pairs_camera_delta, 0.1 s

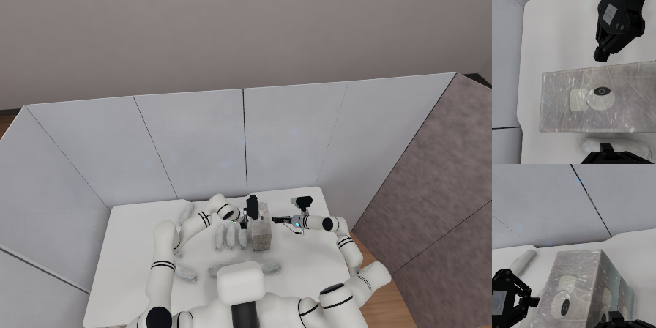R 133 259 1238, -59 12 80, 81 -1 59, 0. L 2 266 1232, 25 33 91, 8 93 -36, 0. Camera 1291, -2 -63 -78

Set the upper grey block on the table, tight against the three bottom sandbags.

R: position x=-12 y=+0 z=-1 rotation rx=+0.2 ry=-0.1 rz=-0.1 | L: position x=+12 y=+1 z=+0 rotation rx=-0.1 ry=+0.1 rz=+0.1
